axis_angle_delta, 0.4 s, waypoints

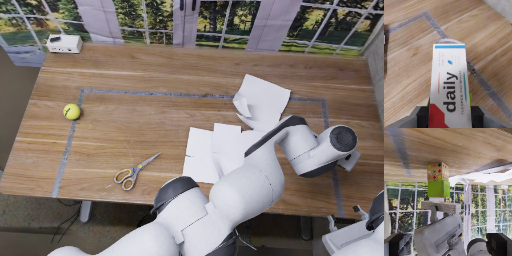R 273 -479 140, 93 37 0, -37 93 0, 77. L 481 -428 148, 27 -19 -94, -58 -82 0, 34. Camera 68 -6 1128, 44 2 -90, 6 -100 0

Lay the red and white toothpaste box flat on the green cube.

right position: 0.0 0.0 0.0; gripper: 7.8
left position: 0.1 0.0 -1.7; rotation: -0.66 -0.73 -0.20 0.8; gripper: 2.9
